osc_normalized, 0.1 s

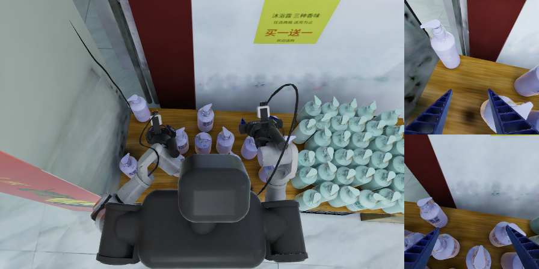R 438 -224 354, 79 12 -60, 15 -99 -1, 103. L 440 181 245, 74 16 -65, 21 -98 0, 58. Camera -40 3 1474, 34 -1 -94, -1 -100 0

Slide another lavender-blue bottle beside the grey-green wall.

[0.000, 0.000, 0.000, 0.000, 0.000, 0.000, -1.00, -0.068, -0.056, -0.002, 0.001, -0.011, -0.039, -0.14]
